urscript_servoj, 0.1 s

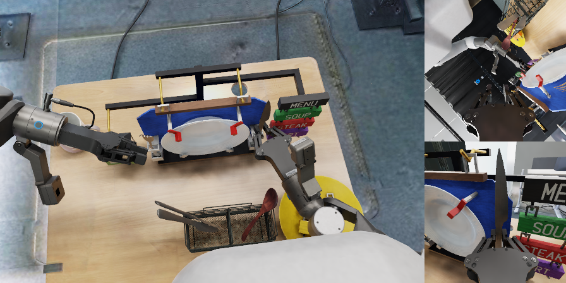R joints -7 46 -50 -109 26 -16 -32, 403 -113 158, 94 32 -11, 32 -95 0, 13. L joints -91 66 112 -90 99 -33 77, 317 144 309, -32 -90 -31, 66 2 -75, 25. Camera 96 43 912, 36 -5 -93, -13 -99 0
servoj([-0.1140, 0.7976, -0.8703, -1.9065, 0.4583, -0.2733, -0.5616]) # right
rq_move(210) # right
servoj([-1.5954, 1.1518, 1.9611, -1.5770, 1.7200, -0.5735, 1.3409]) # left
rq_move(166) # left

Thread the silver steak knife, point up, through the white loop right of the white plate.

servoj([-0.1128, 0.7907, -0.8733, -1.8907, 0.4538, -0.2827, -0.5582]) # right
rq_move(255) # right
rq_move(165) # left
